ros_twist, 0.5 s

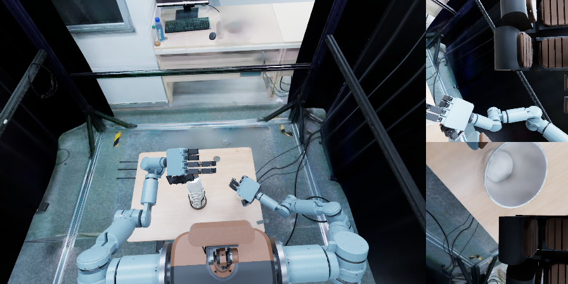R 450 -163 127, 25 -32 -91, -89 -44 -9, 108, tips -77 -54 120, -108 -176 112, -84 -189 108, -14 -82 62, 5 -92 53. L 377 56 552, 26 -68 -68, 0 -71 70, 98, tips -76 61 116, -97 172 112, -73 183 109, -12 82 61, 8 92 53. Camera -102 13 1444, 57 -1 -82, -5 -100 -2

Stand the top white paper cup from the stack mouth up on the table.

finished: true
